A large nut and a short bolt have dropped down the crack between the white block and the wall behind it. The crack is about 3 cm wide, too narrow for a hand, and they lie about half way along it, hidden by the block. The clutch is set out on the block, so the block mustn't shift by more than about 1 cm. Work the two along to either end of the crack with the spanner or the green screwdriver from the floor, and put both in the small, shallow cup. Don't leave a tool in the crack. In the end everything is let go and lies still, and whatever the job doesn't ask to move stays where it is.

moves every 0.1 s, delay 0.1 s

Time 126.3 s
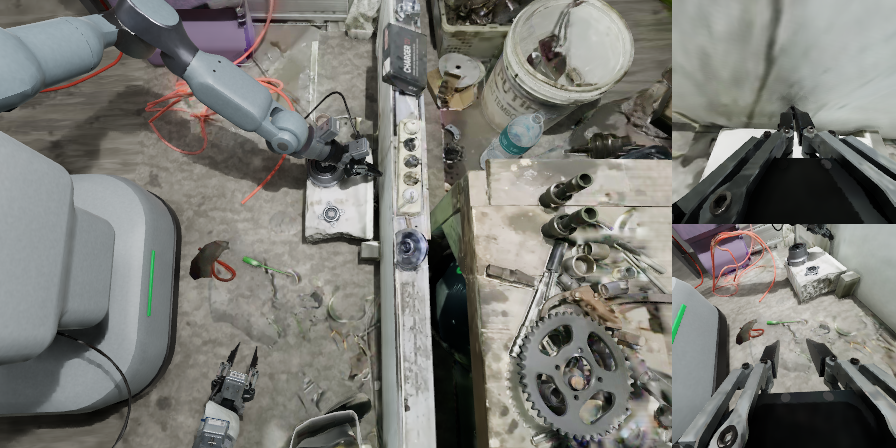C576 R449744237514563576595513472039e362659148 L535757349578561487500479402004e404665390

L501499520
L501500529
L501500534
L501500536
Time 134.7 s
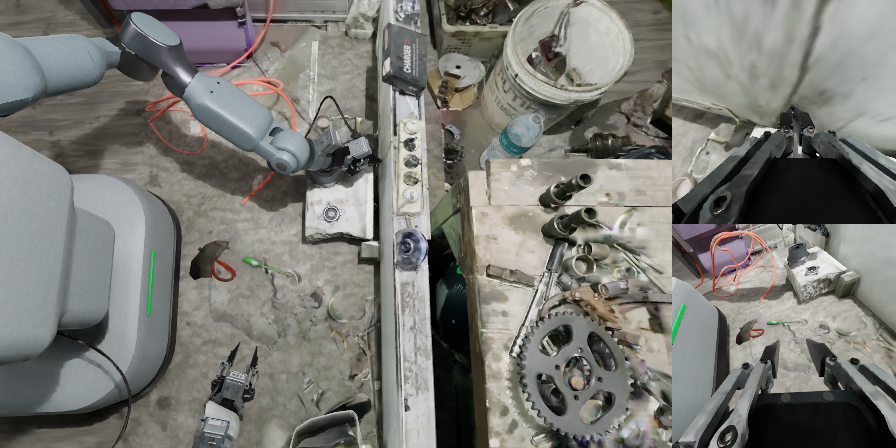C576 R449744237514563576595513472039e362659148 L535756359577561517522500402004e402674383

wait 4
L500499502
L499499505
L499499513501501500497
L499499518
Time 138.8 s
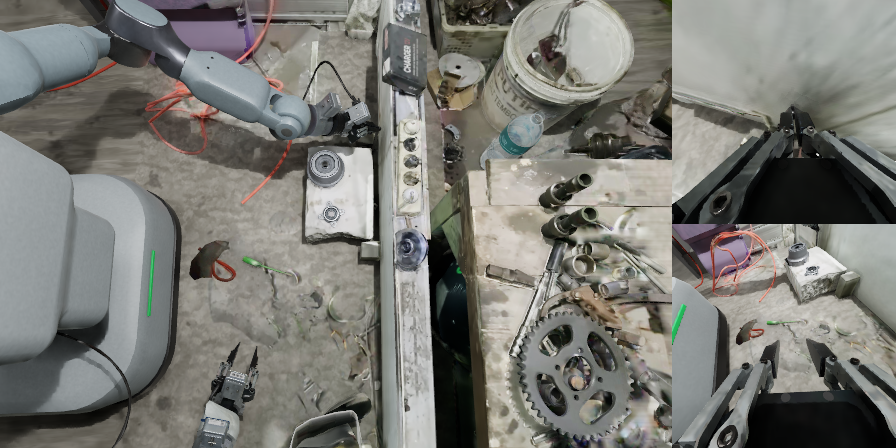C576 R449744237514563576595513472039e362659148 L535754383576562520526500403004e398670388

L500501511
L499500513
L499500515
L498500516500497500497e495502500
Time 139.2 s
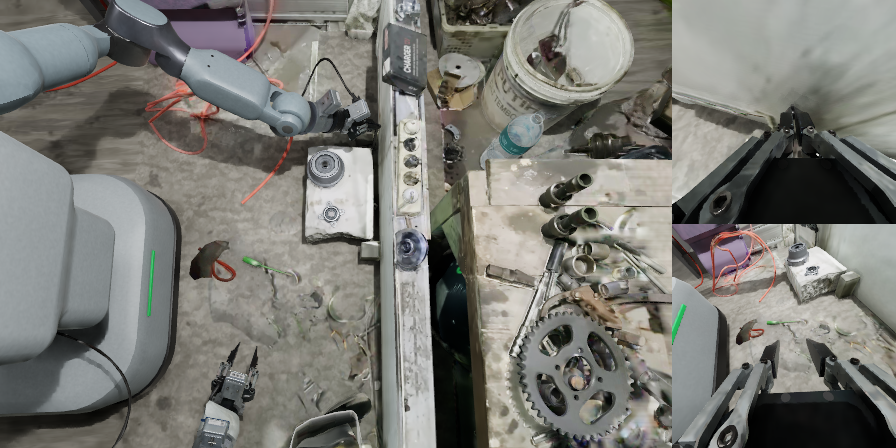C576 R449744237514563576595513472039e362659148 L535756386576562520525500403004e398670389

L496499518500495500497e495503499
L494500519500496500497
L492501518500497500497
L491500521501497500497
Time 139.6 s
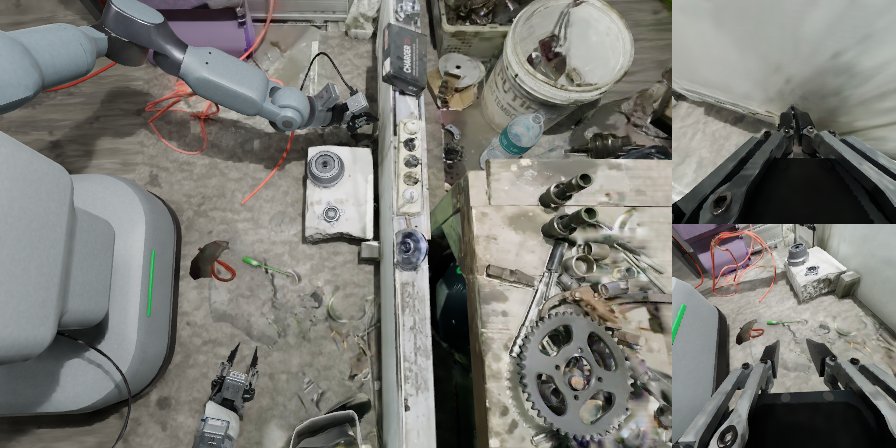C576 R449744237514563576595513472039e362659148 L533755392575562523530500404004e396670389

L492500521500497500497
L494500517500497500497
L495499514
L497500508
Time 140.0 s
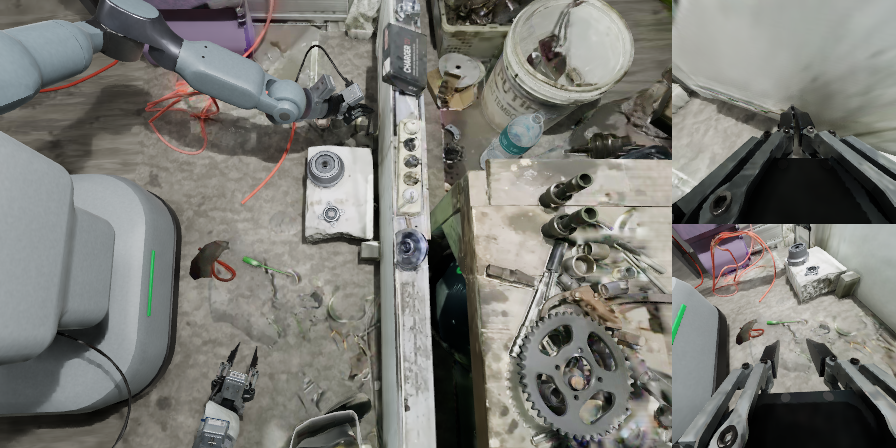C576 R449744237514563576595513472039e362659148 L530755398574562526533500405004e394669391

L498499505
L500499502
L500499502
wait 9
L502499492500501500497
L504497484500503500497
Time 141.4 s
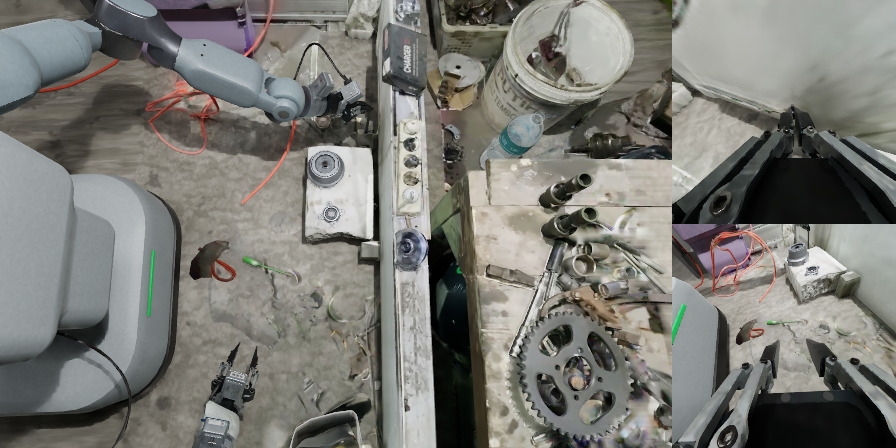C576 R449744237514563576595513472039e362659148 L530755400574562526533500406004e394668391

L507495467500507500497
L510493456500510500497
L510492446499512500497
L509492443499513500497
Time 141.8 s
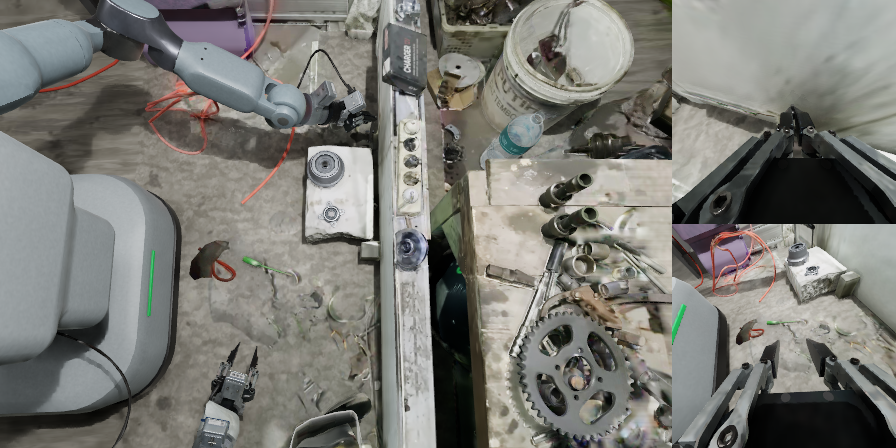C576 R449744237514563576595513472039e362659148 L532753388576561520524501403004e395669391

L505494437500511500497
L502496434500508500497e503516485
L500499429499507500497e502521480
L499499432499505500497
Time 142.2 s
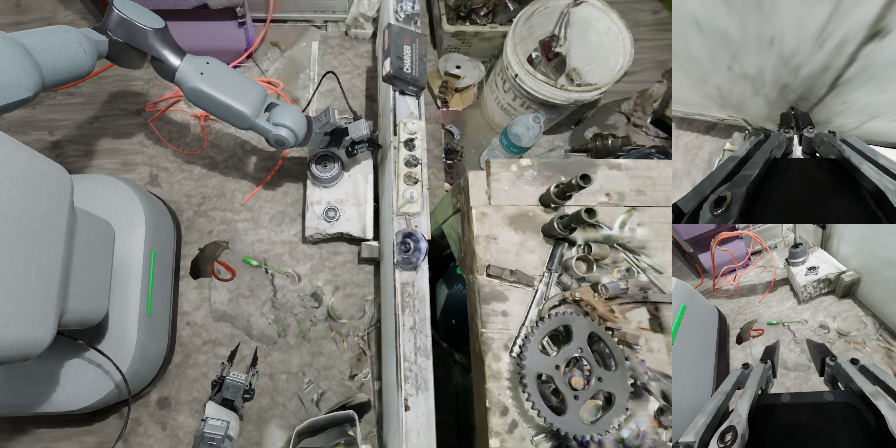C576 R449744237514563576595513472039e362659148 L535751363578561510511501401004e397672387

L499499435499505500497
L499499432499506500497
L500504447500504500497
L501509461500503500497e505515479
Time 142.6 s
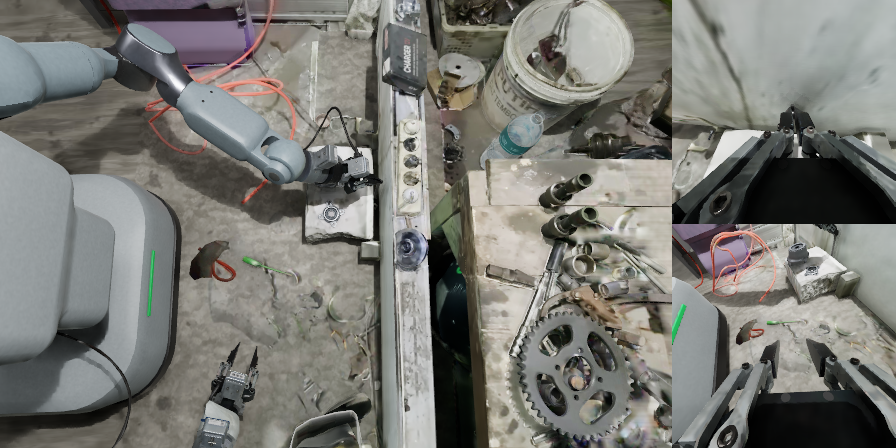C576 R449744237514563576595513472039e362659148 L534751338579561504505500400004e399679379

L500512482e501511485
L499513495
L500508506
L501503510
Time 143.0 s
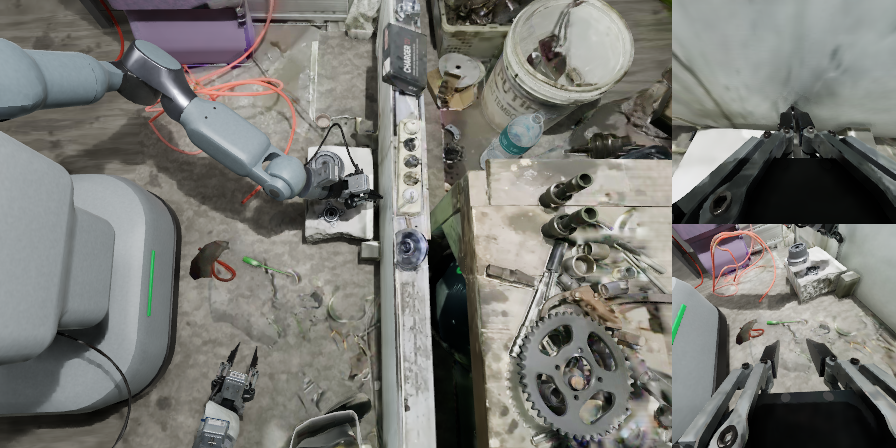C576 R449744237514563576595513472039e362659148 L534755331579562503504500400004e400682374

L501500517
L500500524
L500501529
L500501531
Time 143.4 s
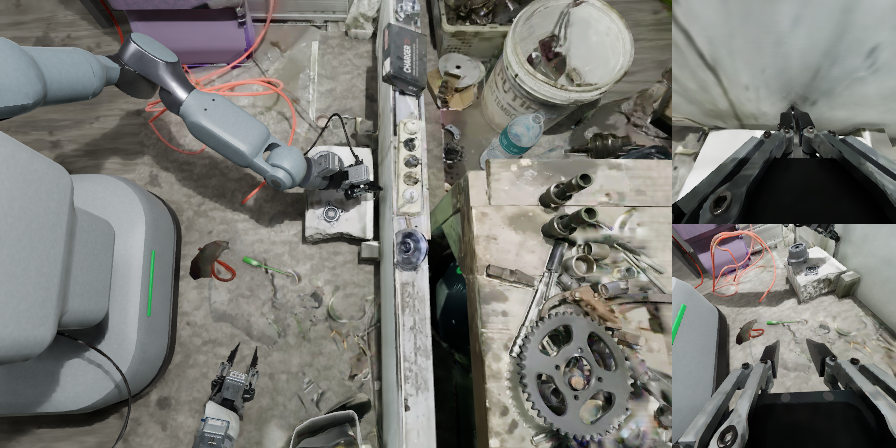C576 R449744237514563576595513472039e362659148 L535755339579561503503500400004e399680377

L501500533
L501500533
L501501533
L500501534
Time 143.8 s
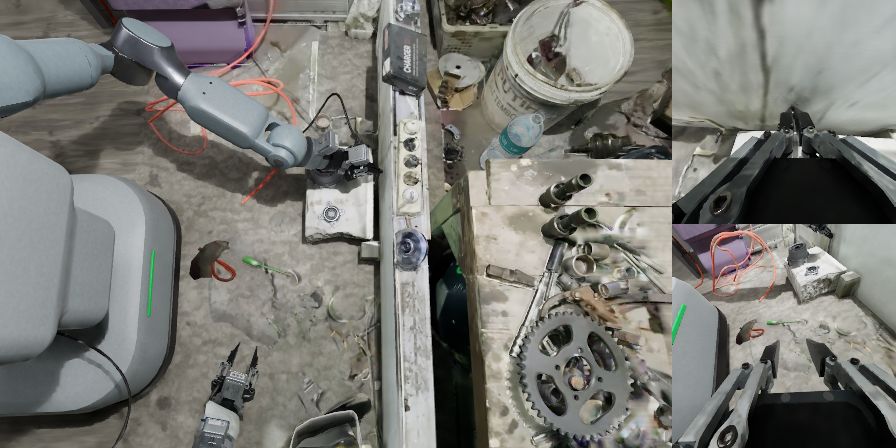C576 R449744237514563576595513472039e362659148 L535755352579561502503500400004e397676382

L500501534e493496507
L500500534e493497506
L500501531500496501497
L500501529501493501497
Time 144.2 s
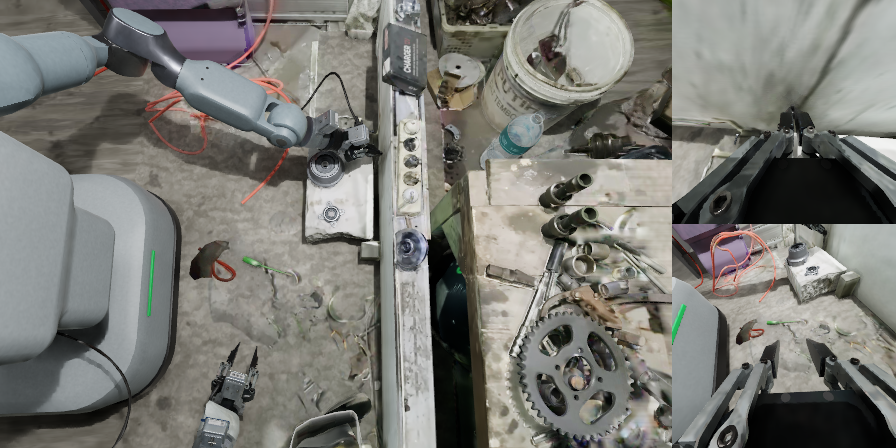C576 R449744237514563576595513472039e362659148 L535755366579561503504500400004e395675385

L500501521500486500497
L500502518500481500497
L499502511499480500497
L498500513499480500497
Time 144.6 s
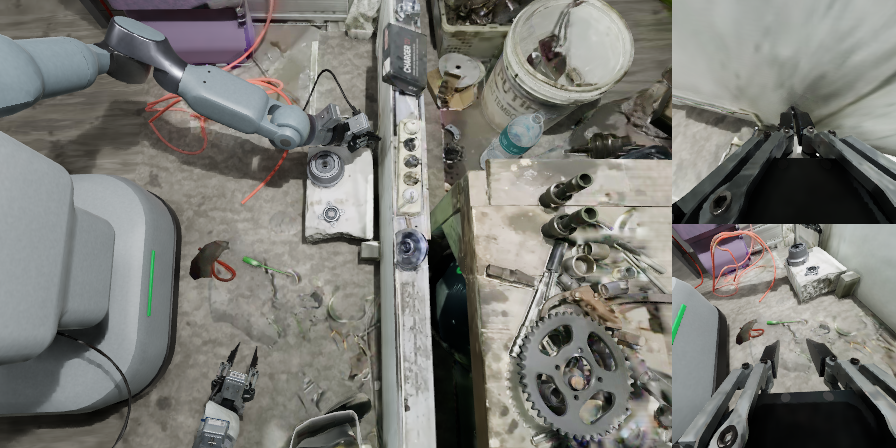C576 R449744237514563576595513472039e362659148 L535755376576562521526501404004e395677382

L496500515499486500497
L495500515499492499497
L493500520500496500497
L491502519
